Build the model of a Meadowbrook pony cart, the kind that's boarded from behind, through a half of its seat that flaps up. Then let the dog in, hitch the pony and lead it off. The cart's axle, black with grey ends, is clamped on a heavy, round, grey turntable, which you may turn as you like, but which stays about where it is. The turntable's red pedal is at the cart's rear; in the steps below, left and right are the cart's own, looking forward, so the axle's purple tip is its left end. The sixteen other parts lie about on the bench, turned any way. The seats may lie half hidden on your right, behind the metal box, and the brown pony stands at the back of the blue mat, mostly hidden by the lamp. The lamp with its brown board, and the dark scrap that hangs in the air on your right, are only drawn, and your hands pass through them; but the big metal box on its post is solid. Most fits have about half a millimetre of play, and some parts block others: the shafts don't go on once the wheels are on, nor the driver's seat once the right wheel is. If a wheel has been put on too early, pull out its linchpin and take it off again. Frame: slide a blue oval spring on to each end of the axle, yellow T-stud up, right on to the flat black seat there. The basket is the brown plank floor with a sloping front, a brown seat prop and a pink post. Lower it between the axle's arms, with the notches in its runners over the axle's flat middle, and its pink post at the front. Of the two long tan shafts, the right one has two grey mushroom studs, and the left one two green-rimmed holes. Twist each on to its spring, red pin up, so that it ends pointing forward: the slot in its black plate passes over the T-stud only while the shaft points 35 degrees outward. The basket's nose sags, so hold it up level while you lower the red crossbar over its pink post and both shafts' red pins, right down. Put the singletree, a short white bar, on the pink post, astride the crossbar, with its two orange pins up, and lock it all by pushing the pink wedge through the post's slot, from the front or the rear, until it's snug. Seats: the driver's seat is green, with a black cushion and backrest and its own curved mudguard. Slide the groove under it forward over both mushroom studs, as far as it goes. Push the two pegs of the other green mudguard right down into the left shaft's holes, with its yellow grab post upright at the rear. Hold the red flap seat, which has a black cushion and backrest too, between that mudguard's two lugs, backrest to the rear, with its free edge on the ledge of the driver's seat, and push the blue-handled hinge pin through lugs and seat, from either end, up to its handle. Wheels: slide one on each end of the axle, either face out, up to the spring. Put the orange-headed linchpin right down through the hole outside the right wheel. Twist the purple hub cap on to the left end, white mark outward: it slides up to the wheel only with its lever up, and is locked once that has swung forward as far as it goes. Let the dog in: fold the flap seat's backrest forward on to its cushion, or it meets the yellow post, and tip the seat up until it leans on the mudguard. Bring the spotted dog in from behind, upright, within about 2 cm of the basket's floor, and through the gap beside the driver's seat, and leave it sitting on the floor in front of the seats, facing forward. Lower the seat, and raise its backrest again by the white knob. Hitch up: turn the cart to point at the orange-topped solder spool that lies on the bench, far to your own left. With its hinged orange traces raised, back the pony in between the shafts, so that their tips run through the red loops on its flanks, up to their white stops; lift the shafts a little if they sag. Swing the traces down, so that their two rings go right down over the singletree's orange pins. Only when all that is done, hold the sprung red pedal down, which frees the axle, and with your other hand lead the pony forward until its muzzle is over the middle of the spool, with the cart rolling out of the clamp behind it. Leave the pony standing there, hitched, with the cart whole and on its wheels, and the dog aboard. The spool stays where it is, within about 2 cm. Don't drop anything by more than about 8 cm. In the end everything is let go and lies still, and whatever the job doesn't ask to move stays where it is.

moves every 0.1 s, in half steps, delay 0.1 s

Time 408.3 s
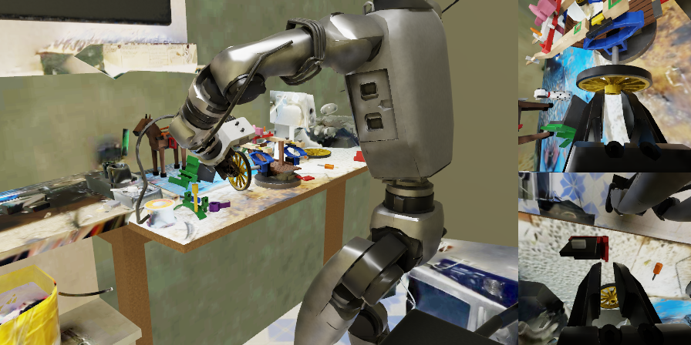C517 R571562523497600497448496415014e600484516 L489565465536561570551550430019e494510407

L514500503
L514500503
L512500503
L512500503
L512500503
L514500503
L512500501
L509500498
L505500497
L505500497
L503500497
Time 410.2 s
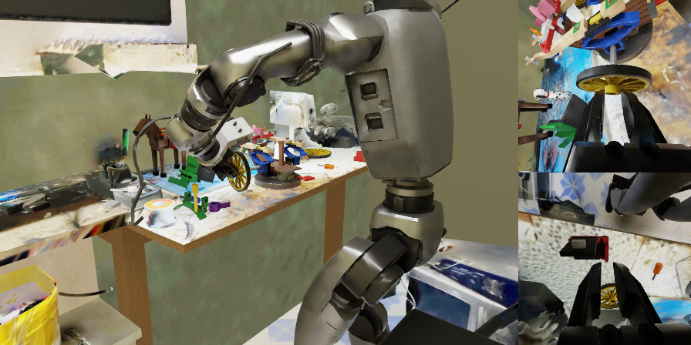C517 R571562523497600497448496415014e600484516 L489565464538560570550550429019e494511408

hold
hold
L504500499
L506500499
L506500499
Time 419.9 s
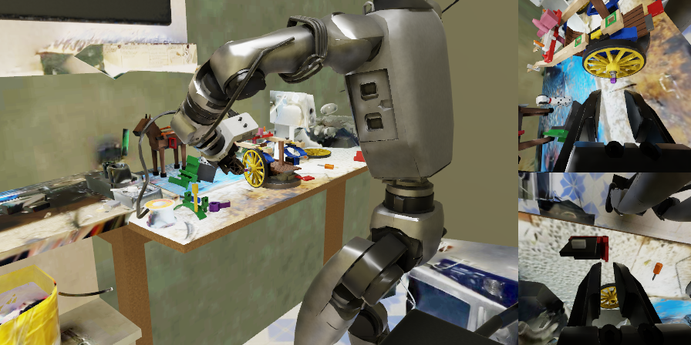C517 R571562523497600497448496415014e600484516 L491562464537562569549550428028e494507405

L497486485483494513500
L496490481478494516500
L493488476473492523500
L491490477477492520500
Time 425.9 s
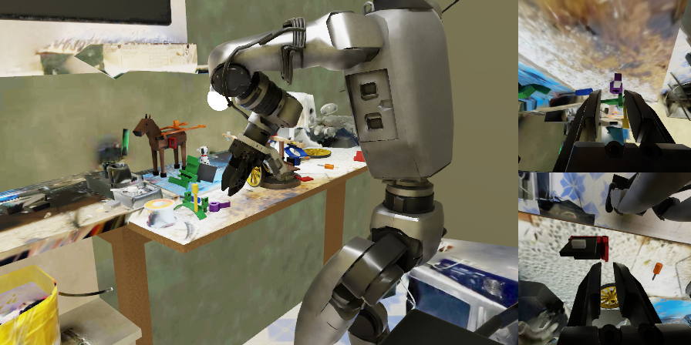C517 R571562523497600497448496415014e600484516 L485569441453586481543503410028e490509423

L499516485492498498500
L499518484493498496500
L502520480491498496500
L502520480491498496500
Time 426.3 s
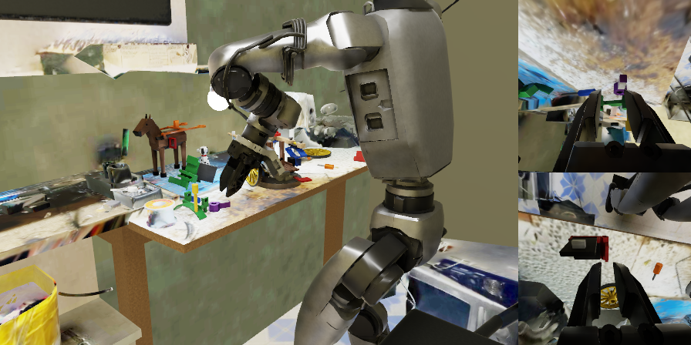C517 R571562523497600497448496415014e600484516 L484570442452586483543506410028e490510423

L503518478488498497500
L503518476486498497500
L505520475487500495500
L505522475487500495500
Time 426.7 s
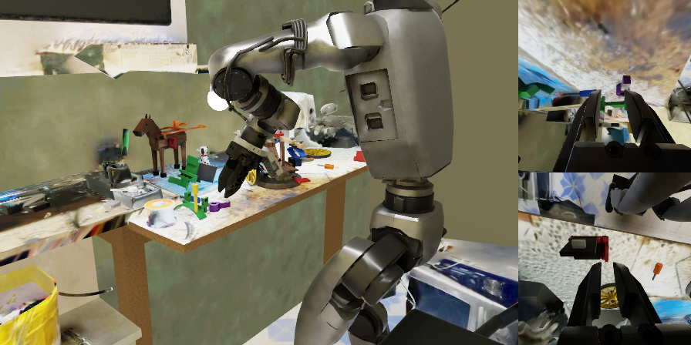C517 R571562523497600497448496415014e600484516 L484572439454586478544500410028e490511422

L497512495
L492508498
L495508497
L497508497
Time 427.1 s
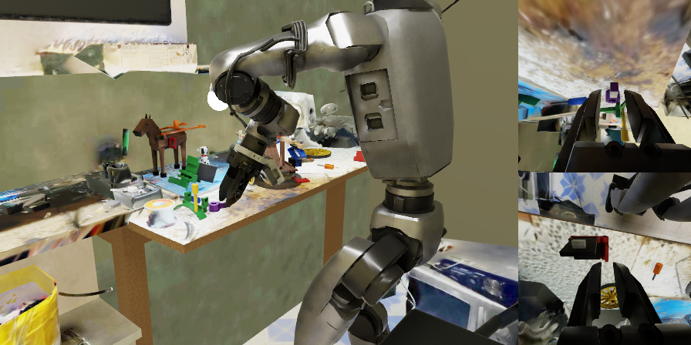C517 R571562523497600497448496415014e600484516 L484574439454586478543500410028e491512421

L497506497
L497502497
hold
hold
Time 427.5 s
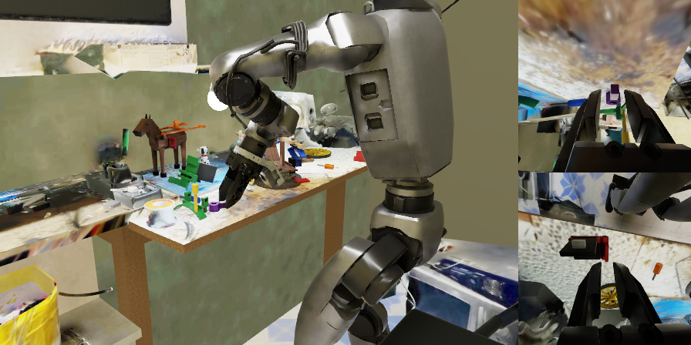C517 R571562523497600497448496415014e600484516 L484574439454586478543500410028e491513421

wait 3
L498502498500498500472
L498502498500500500472
L498500500500500500485
L500500500500500500492
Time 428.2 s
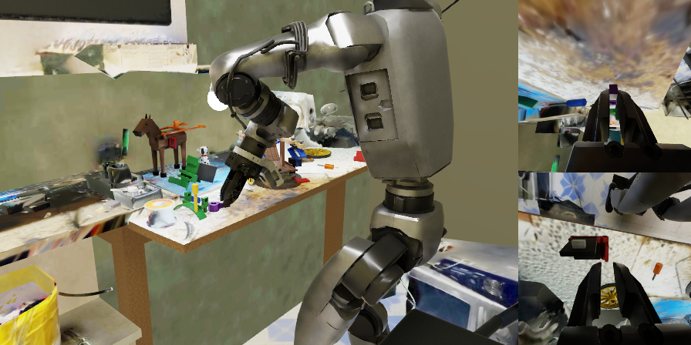C517 R571562523497600497448496415014e600484516 L484575438454586478543500410009e491513421

L500500500500500500492
L500500500500500500492
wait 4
L500488502
L500476502503500497492
L502466502503500495492
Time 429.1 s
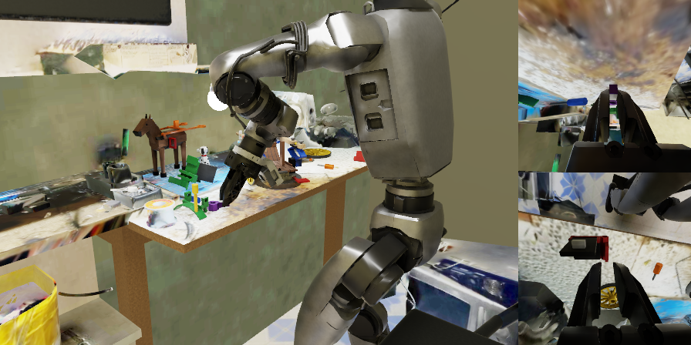C517 R571562523497600497448496415014e600484516 L483574439454586478543500410009e491512420

L503466503504500493492
L507478508503502495492
L507486514510500484492
L509490523518500471492
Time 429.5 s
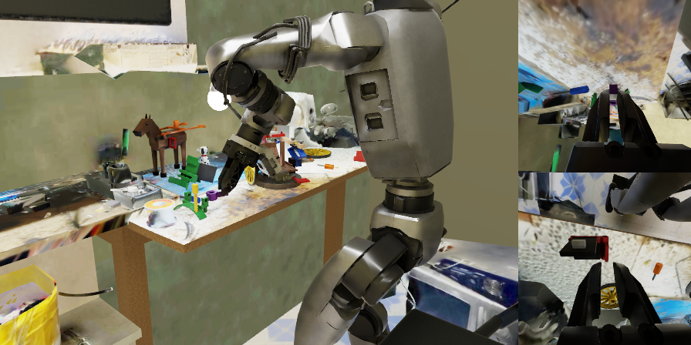C517 R571562523497600497448496415014e600484516 L483569439458588479544500410009e490507416

L510490531524498462492
L514490540527500459492
L513490542527500459492
L510490539527498459492
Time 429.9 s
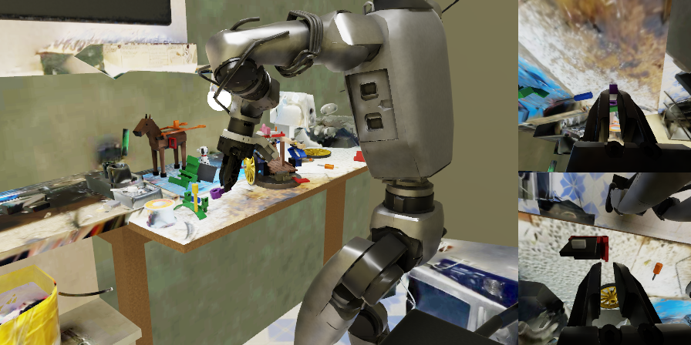C517 R571562523497600497448496415014e600484516 L485568442479597491547501411009e492503409

L510490539529498459492
L508490537529498459492
L508488537527498459492
L508488537527496461492
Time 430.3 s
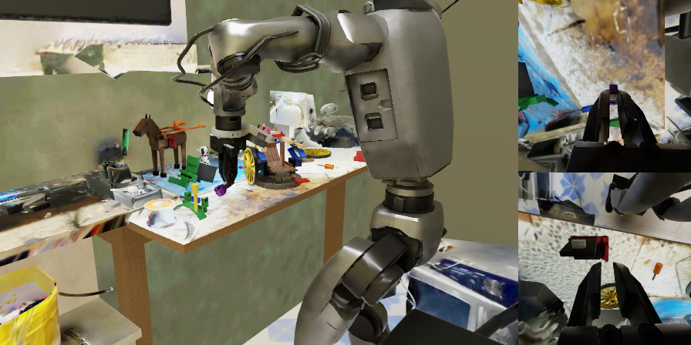C517 R571562523497600497448496415014e600484516 L487567447504600505548503412009e493500405

L507486534527496461492
L505486534527496461492
L503484533529494461492
L505484534527496461492
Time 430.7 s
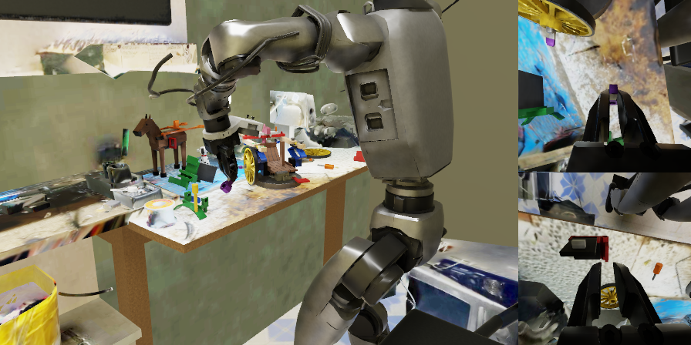C517 R571562523497600497448496415014e600484516 L488566452523596517551503414009e493501405

L501484525520496474492
L500484527519496478492
L499486522520496476492
L501486525520496476492
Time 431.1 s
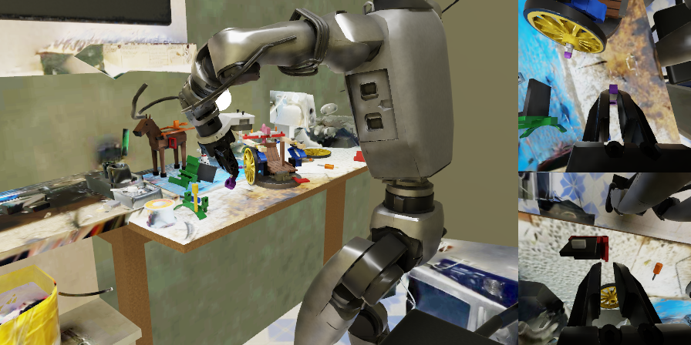C517 R571562523497600497448496415014e600484516 L490565455541586528553503415009e493504407

L497484524519496478492
L497484522517496479492
L497486522517496479492
L496486520516494481492
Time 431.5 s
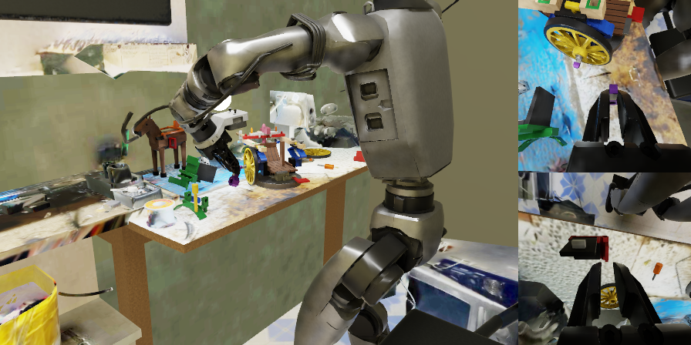C517 R571562523497600497448496415014e600484516 L491564458552578535554502416009e492507409

L496484518516494483492
L497484516514496485492
L497486516513496486492
L497488516513496488492
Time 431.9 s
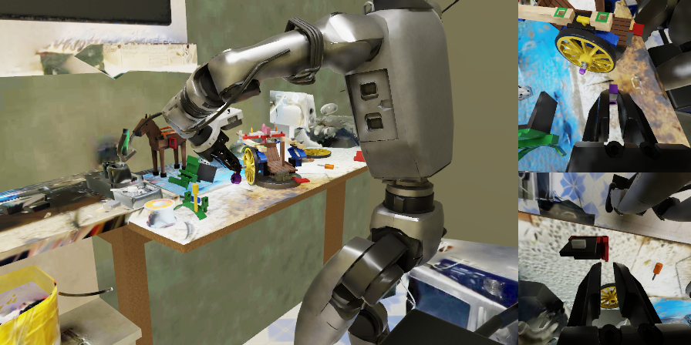C517 R571562523497600497448496415014e600484516 L491563460558571540555502417009e492510411

L495488515511496488492
L495486515511496488492
L494488511508496491492
L494488509510496494492
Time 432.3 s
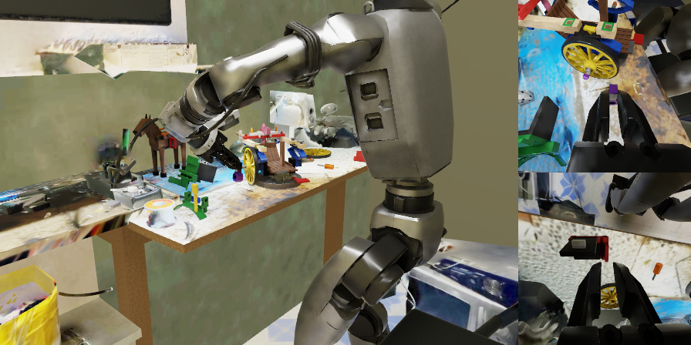C517 R571562523497600497448496415014e600484516 L492562462563564543556501417009e492513414

L496490511510496492492
L497490514511496488492
L495488515511496488492
L495488513511496488492
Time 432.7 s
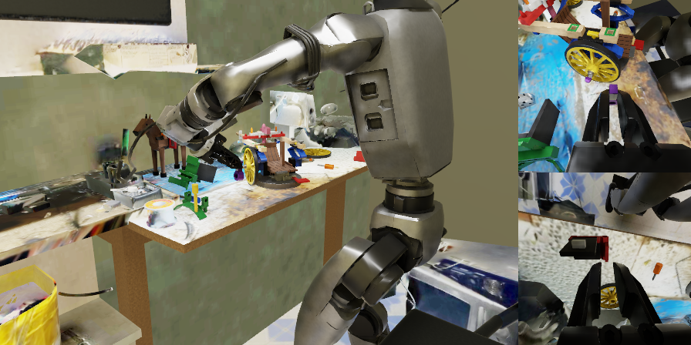C517 R571562523497600497448496415014e600484516 L492562463567559546556501417009e493515415

L494488511511496488492
L494490511510496490492
L492490509509494496492
L493492505506496499492
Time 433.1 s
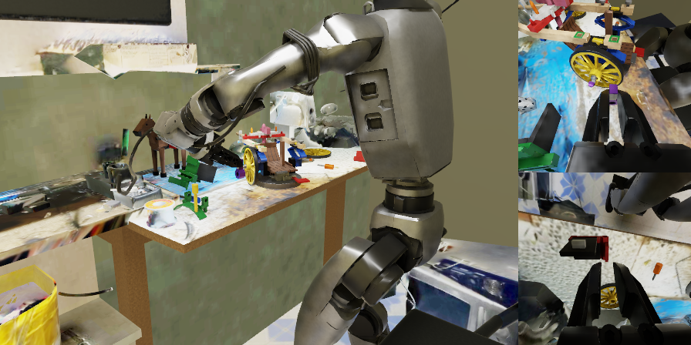C517 R571562523497600497448496415014e600484516 L492561464570553548557500418009e493518418

L495492503
L495492505
L495492505
L495492505
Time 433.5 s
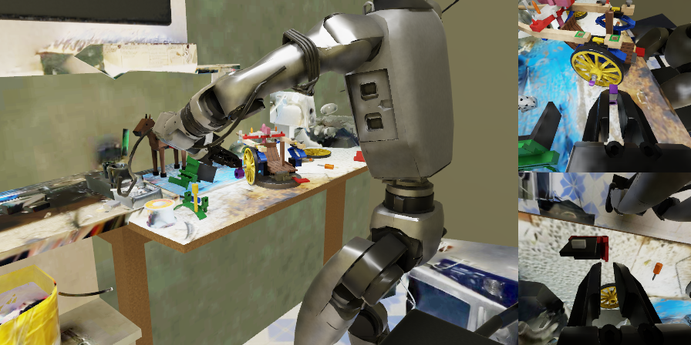C517 R571562523497600497448496415014e600484516 L492561464569553549557501418009e493518418

L497492505
L495492505
L495492505
L495492505
L495492505
L495492505
L495492503
L495494503
L495494503
L497494503
L497494505
L497494503
L495496503
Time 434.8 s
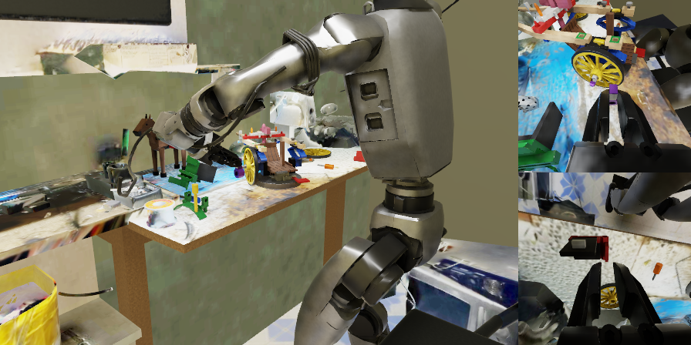C517 R571562523497600497448496415014e600484516 L492561464569553549557501418009e493518417

L497496503
L495496503
L495494503
L495494503
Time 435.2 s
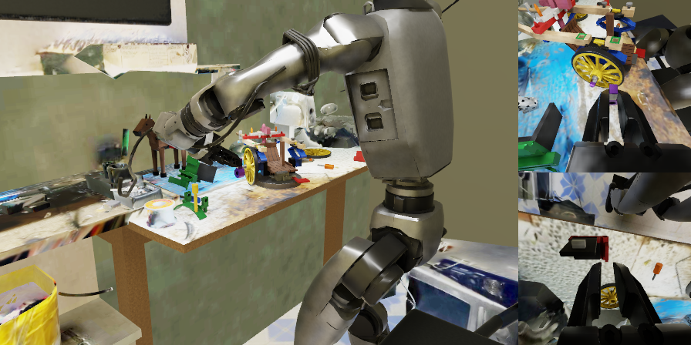C517 R571562523497600497448496414014e599484516 L492561464569552549557501418009e493518418

R497502495498500500500e498502502 L497494503
R491504486493502503500e497504503 L495494503
R480508469486506507500e495508505 L495496503
R468510450477512511500e494514507 L495496503
R455512433468518514500e492520509 L497496503
R444510418461524518500e492526509 L497494503
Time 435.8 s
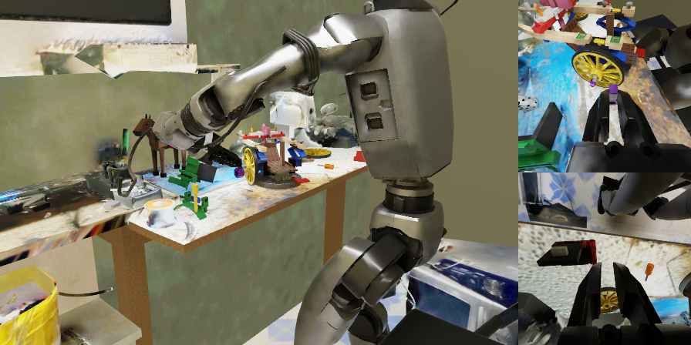C517 R568564516493599486444484419014e599486517 L492561464569552549557501418009e493518418

R433504410457530521500e494530507 L497494503
R428496405450538522500e497536505 L495496503
R421488401444544521500e499542504 L495496503
R418480405441552518500e502546500 L495496503
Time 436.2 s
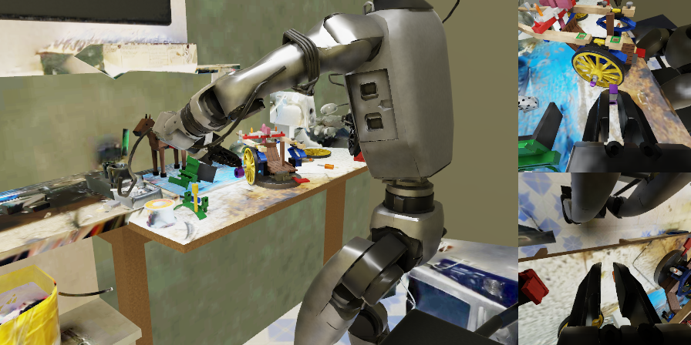C517 R559566499478589461432457441014e598493518 L492561464569552549557501418009e493518418

R417472412439558516500e507550497 L497494503
R418464425436564513500e514550491 L497494503
R421458440433570508500e519552486 L497494503
R425456457432574504500e523550480 L495496503
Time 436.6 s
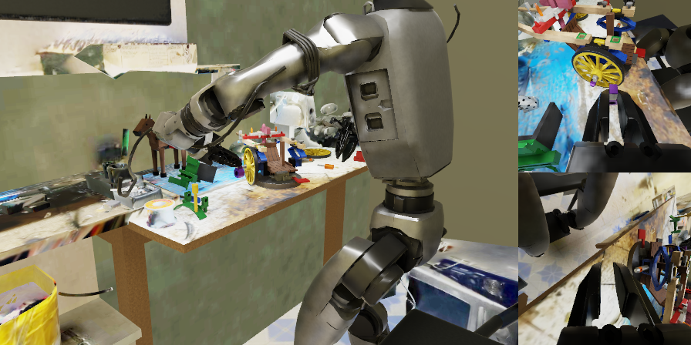C517 R547563484455569443421440490014e600502516 L492561464569552549557501418009e493518418

R432458475433574498500e526548475 L495496503
R441464491434574494500e529544471 L495496503
R452468506434572492500e531540468 L497494503
R466476517437570488500e534534464 L497494503
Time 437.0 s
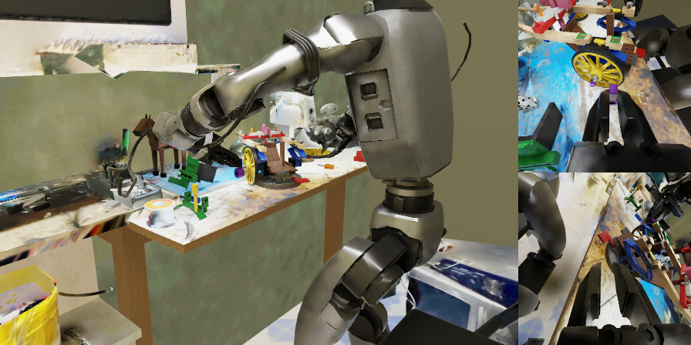C517 R538559481432549446427451548014e606511511 L492561464569552549557501418009e493518418

R477482524439566487500e535528462 L495494503
R486488528446560486500e535522462 L497496503
R494490527449554489500e530516464 L497496503
R501494525457546491500e527512469 L497496503
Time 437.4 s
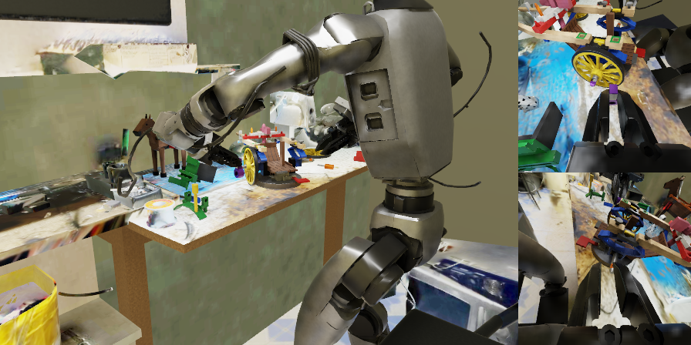C517 R536559484419541458447477581014e611515505 L492561464569552549558501418009e493518418

R502494519465536492500e522508474 L497496503
R501494515473528494500e517504479 L497496503
R501494506482518498500e511502486 L497496503
R500492500490508500500e506500493 L497496503
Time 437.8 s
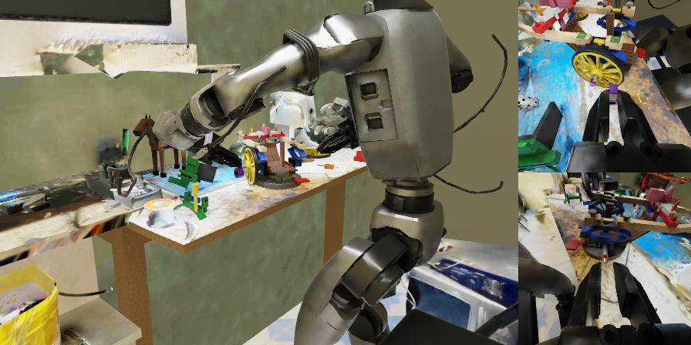C517 R537559488413539469465496594014e615516501 L492561464569552549558501418009e493518418

R499492496494502501500 L497496503
R497492495 L497496503
R497494493 L497496503
R498492491 L497496503
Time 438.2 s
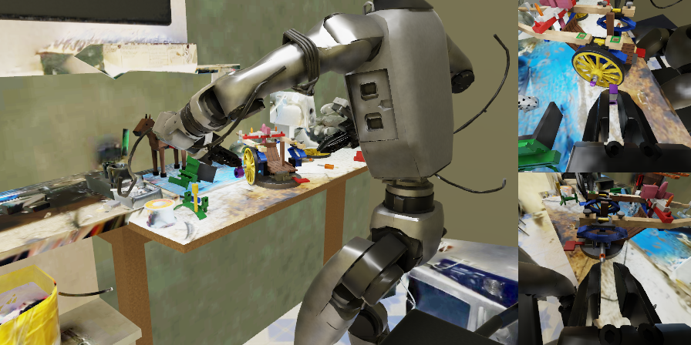C517 R537559489413539471468498595014e615516500 L492561464569552550558501418009e493518418

R498492491 L498496502
R498492491 L498496502
R499492494 L498496502
R499492494 L498498502
R499492494 L498498502
R500492492 L498498502
R500492492
R499494494 L498498502
R499496496 L498498502
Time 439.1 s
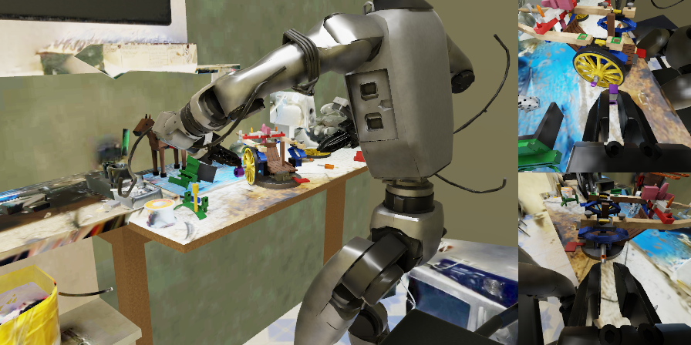C517 R537559488413539471468499595014e615516500 L492561464569552550558501418009e493518418

R499496496 L498496502
R499496496 L500498502
R499496496
R499496496
R499496496
R499496496
R498496498
R500498498
hold
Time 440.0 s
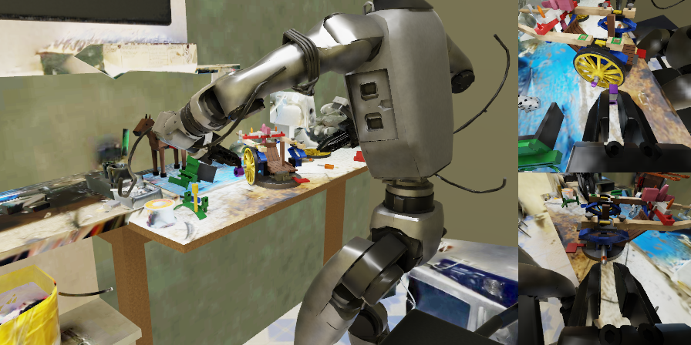C517 R537559488413538470467499595014e615517500 L492561464569552550558502418009e493518418

hold
R495504497500500502508
R491508494500500502508
R489512494500500502505
R491514494
R491514494
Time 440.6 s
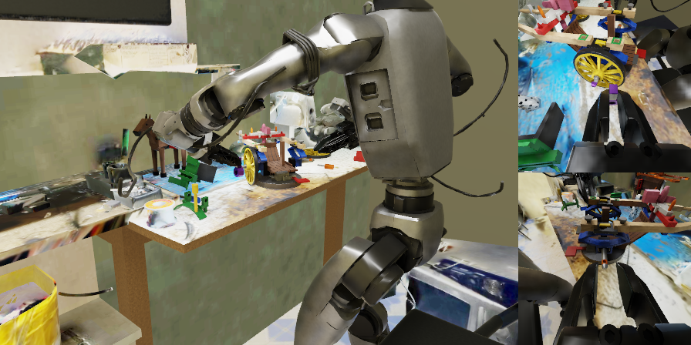C517 R535559487412536470468500595021e614519500 L492561464569552550558502418009e493518418

R493514494
R495514495
R497512497
R495512497
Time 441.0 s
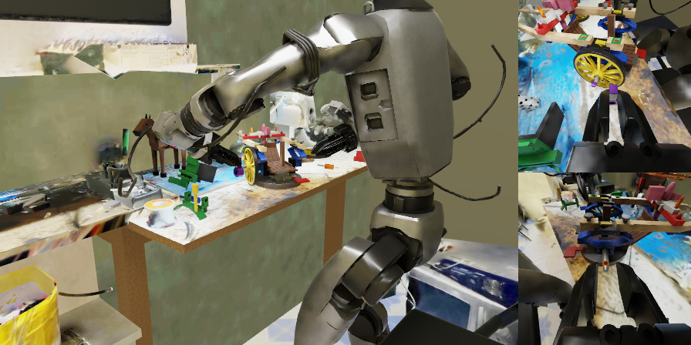C517 R534561486412536470468500595021e613521499 L491561464569552550558502418009e493518418

R495512497
R493512496
R495512497
R495512497
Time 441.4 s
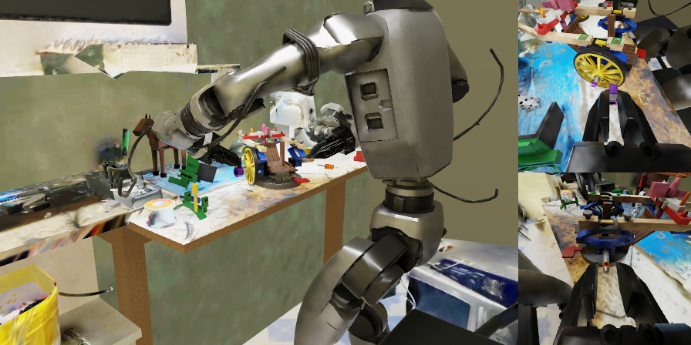C517 R532562486412536470468500595021e612522499 L491561464569552550558502419009e493518418

R495512497
R495512497
R495512497
R495512497
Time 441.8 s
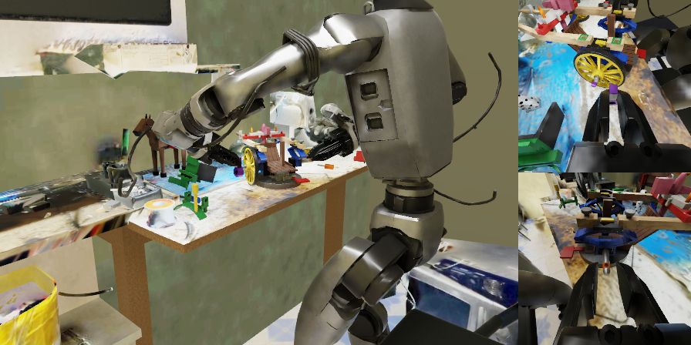C517 R531563486412536470468500595021e611523498 L491561464569552550558502419009e493518418

R497508497
R498506498
R500504498
hold
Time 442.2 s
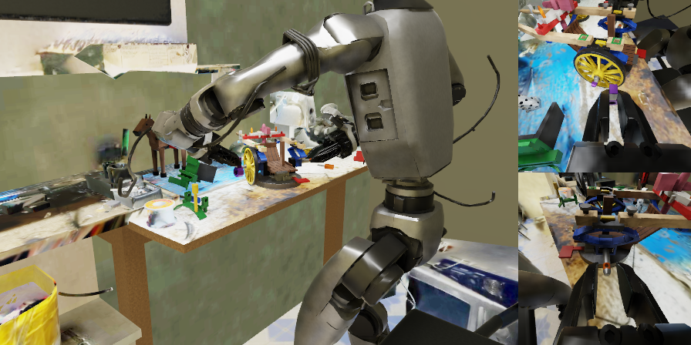C517 R531564485412536470468500595021e610524498 L491560464569552550558502419009e493518418

hold
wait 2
R500502500500500500491
R500502500500500500491
R500500500500500500494
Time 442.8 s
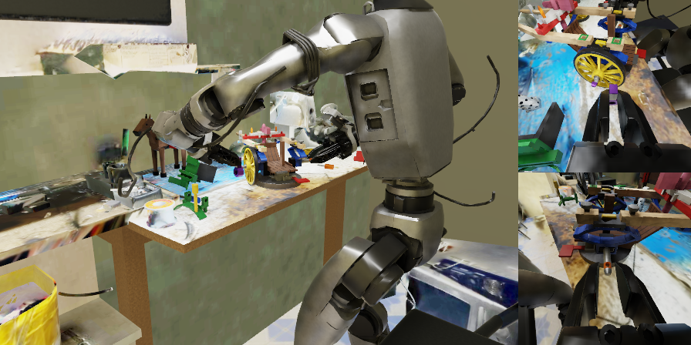C517 R531565485412537470468500595014e610524498 L491560464569552550558502419009e493518418

hold
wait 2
R497498505500494500500
R494498511500488500500
R495502515500488500500
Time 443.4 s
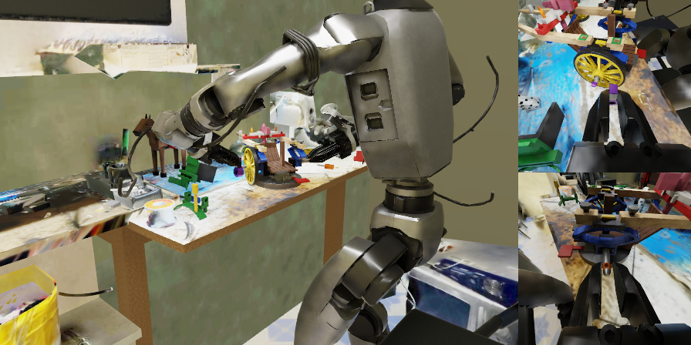C517 R530564486413537467464499593013e609524499 L491560464569552550558502419009e493518418

R496502518498490500500
R496500520500492500500
R493500523500492500500
R493498523500494500500
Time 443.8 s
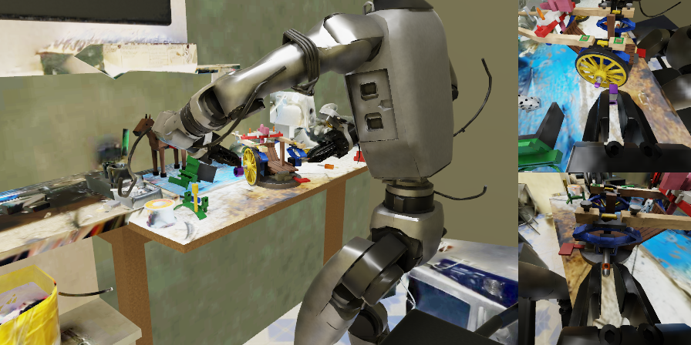C517 R530565487417537459456500590013e607525501 L491560464569552550558502419009e493518418

R493498523500496500500
R494498519500496500500
R491498521500496500500
R491498521500496500500
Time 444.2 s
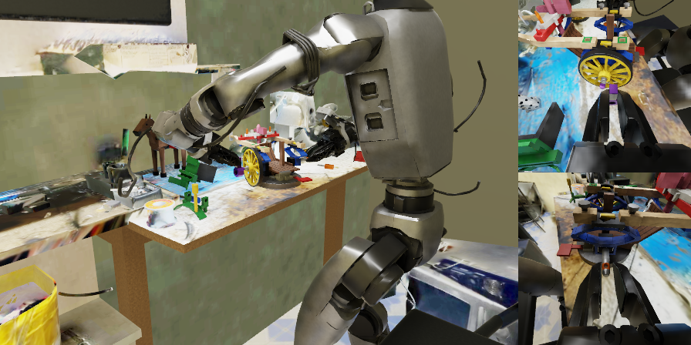C517 R529565488419538455451500587013e605525503 L491560464569552550558502419009e493518418

R491498521500496502500
R489498520500496502500
R489498520500496502500
R489496522500496500500
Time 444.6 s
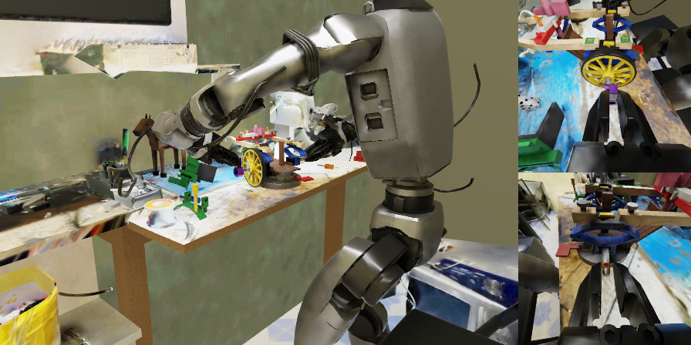C517 R528565490421537451447500585013e603525504 L491560464569552550558502419009e493518418

R489496520500496502500
R489496520500498502500
R490496516
R493496515
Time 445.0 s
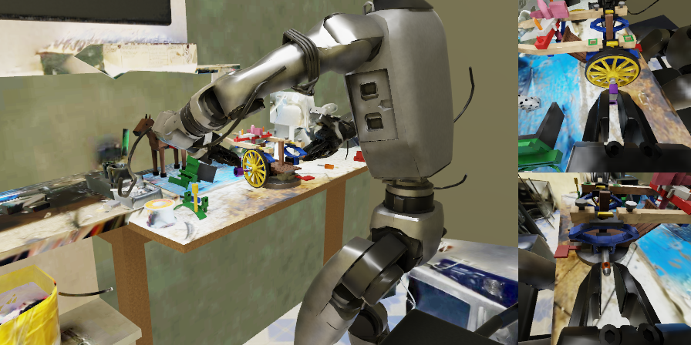C517 R527565491424537447443500582013e601525505 L491560464569552550558502419009e493518418

R493496513
R493494513
R493494513
R493494513
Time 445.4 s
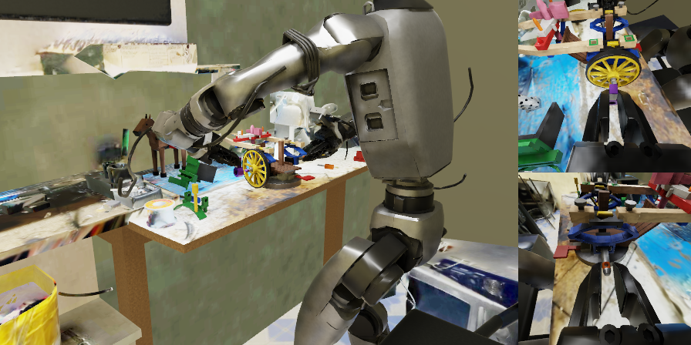C517 R527565491424537447443500582013e600525505 L491560464569552550558502419009e493518418

R493494513
R493494513
R493494513
R493494513
R496494511
R496496509
R497496505
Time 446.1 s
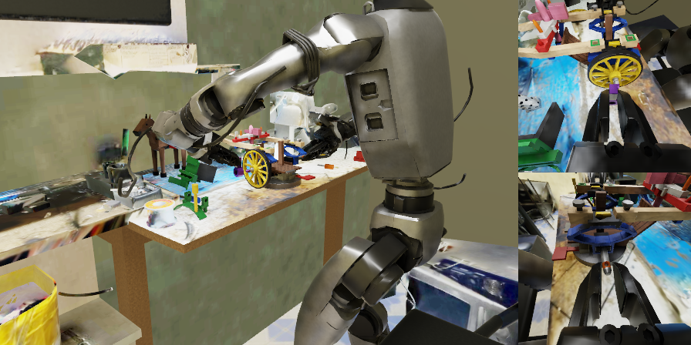C517 R527565492423537448444501583013e600525505 L491560464569552550558502419009e493518418

R497496503
R497496503
R497496503
R499496504
R497496503
R497496503
R498498502
R499496504
R499496504
R497496503
R497498503 L500500498498496498492
R500498502 L503498497498492498492
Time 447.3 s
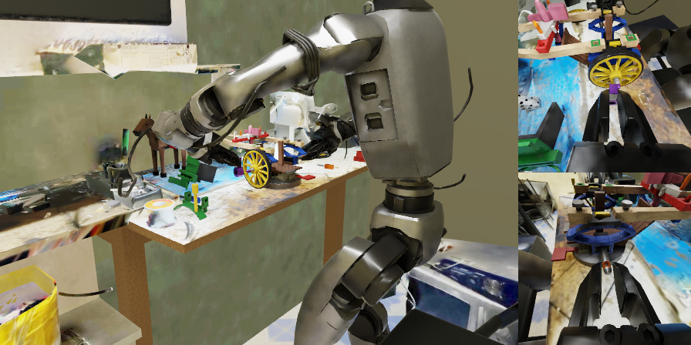C517 R526565492423537448444501583013e600525505 L491560464569552550558502419009e493518417

R500496502 L505498495500490498492
R498496502 L510502494501492496492
R497496503 L511502494499492496492
R500498502 L509502496499494496492
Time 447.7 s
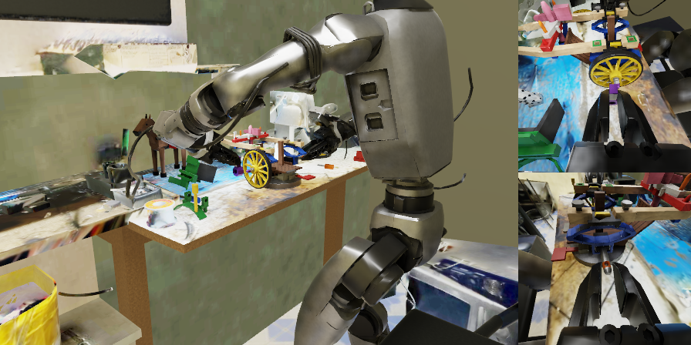C517 R526565492423537448444501583013e600525505 L491560464566551555563502422009e493516414

R500498502 L509502496498494498492
R498498502 L512504501501494496492
R497498503 L513504499499494496492
R500498502 L513504499499494496492
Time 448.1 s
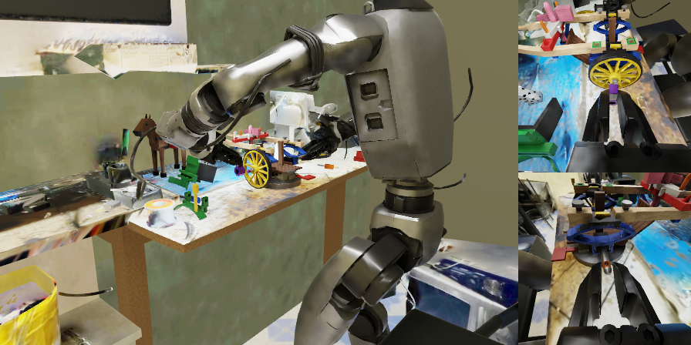C517 R526565492423537448444501583013e600525505 L492560464564551557566502425009e494515411

R500496502 L509502498
R500498502 L507502497
R500496502 L505504497
R500498502 L505504497
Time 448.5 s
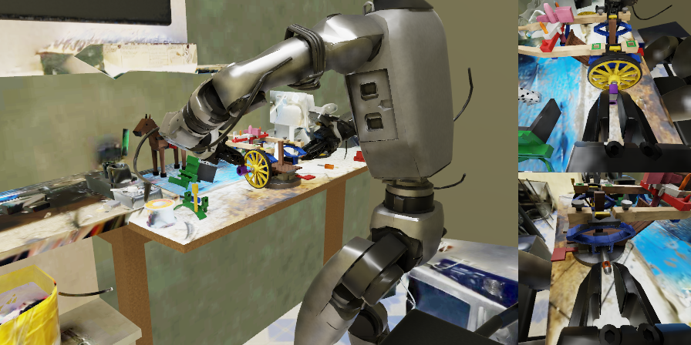C517 R526565492423537448444500583013e600525505 L493560464564550558567501426009e494515410

L505504497
L503504497
L503504497
L503504497
L503504497
L503504497
L503504497
L503504497
L503504497
L503504497
L500502498
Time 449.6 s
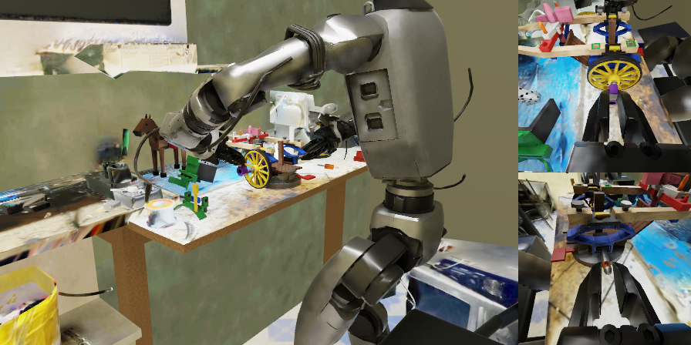C517 R526565493423537448444500583013e600525505 L493560463564550558567501426009e494515410

L500502498
L502502498
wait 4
L502502498
L505502497498496500492
L505502497
hold
